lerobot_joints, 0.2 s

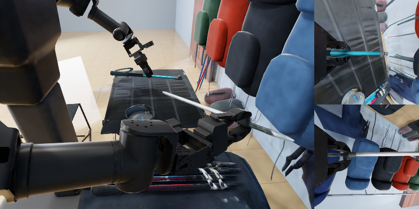R joints -37 -54 52 -78 45 0 -18, 654 -286 310, 91 41 0, -12 25 96, 29. L joints -36 79 -68 -81 72 18 -22, 433 478 98, 48 -32 -82, -37 -92 14, 17. Camera 384 -659 627, 7 83 -56, 100 -8 0
{"right_j1.pos": -36.9, "right_j2.pos": -53.7, "right_j3.pos": 52.0, "right_j4.pos": -78.4, "right_j5.pos": 45.1, "right_j6.pos": 0.4, "right_j7.pos": -18.2, "right_grip.pos": 31, "left_j1.pos": -36.3, "left_j2.pos": 79.2, "left_j3.pos": -68.0, "left_j4.pos": -81.2, "left_j5.pos": 71.7, "left_j6.pos": 18.3, "left_j7.pos": -21.6, "left_grip.pos": 18}

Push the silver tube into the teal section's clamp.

{"right_j1.pos": -36.9, "right_j2.pos": -53.7, "right_j3.pos": 52.0, "right_j4.pos": -78.4, "right_j5.pos": 45.1, "right_j6.pos": 0.4, "right_j7.pos": -18.2, "right_grip.pos": 0, "left_j1.pos": -36.3, "left_j2.pos": 79.7, "left_j3.pos": -68.7, "left_j4.pos": -82.4, "left_j5.pos": 67.0, "left_j6.pos": 14.7, "left_j7.pos": -28.9, "left_grip.pos": 0}
